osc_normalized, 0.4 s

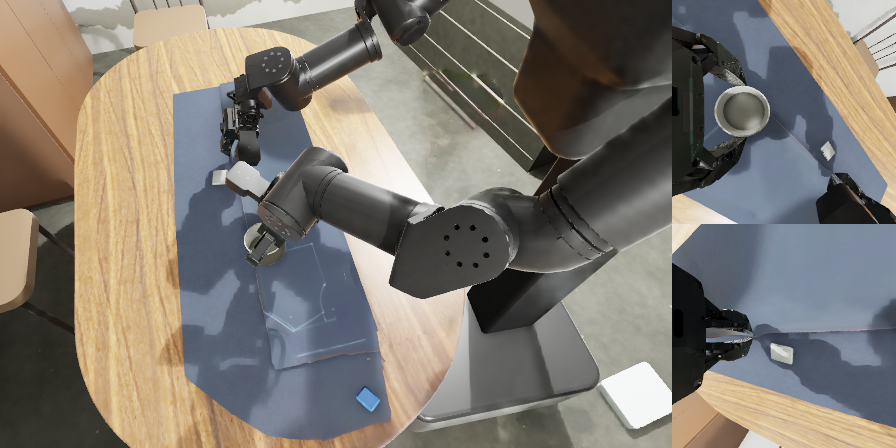R 533 -382 28, 32 -32 -89, 95 10 31, 9. L 466 -76 27, 34 -28 -90, -63 -78 0, 87. Camera 390 397 749, -10 -57 -82, -99 17 1

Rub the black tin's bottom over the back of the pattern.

[0.000, 0.000, 0.000, 0.000, 0.000, 0.000, 1.00, -0.003, 0.034, 0.001, 0.000, 0.000, 0.000, 0.02]
